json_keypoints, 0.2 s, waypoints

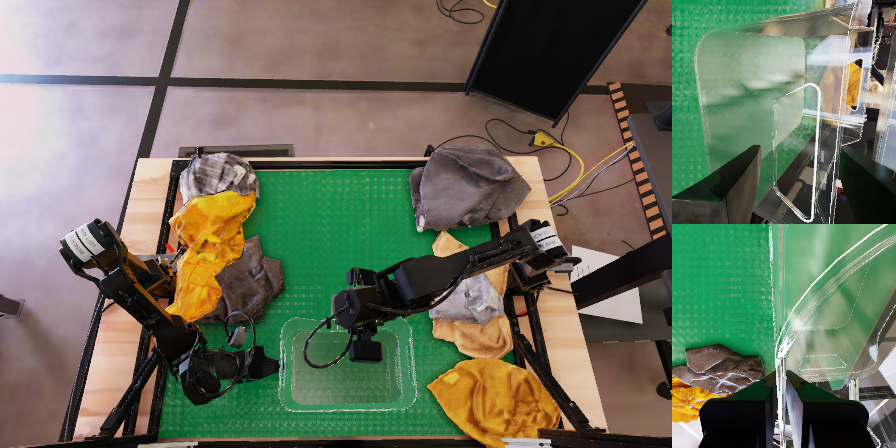R -135 -5 190, -7 43 -90, -100 -1 8, 2. L -210 144 92, 0 -91 -42, 0 -42 91, 40. Camera -301 32 1037, 42 -2 -91, -1 -100 1
{"right": {"points": [-126.7, -56.6, 298.3, -124.5, -4.7, 189.6, -146.4, -4.8, 191.3]}, "left": {"points": [-210.7, 252.7, 143.0, -210.5, 131.3, 119.4, -210.3, 156.6, 65.2]}}

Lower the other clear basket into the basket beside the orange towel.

{"right": {"points": [-125.2, -55.0, 295.0, -124.7, -2.8, 186.5, -144.6, -3.0, 188.2]}, "left": {"points": [-210.5, 253.6, 141.3, -210.4, 132.4, 116.6, -209.9, 158.2, 62.7]}}
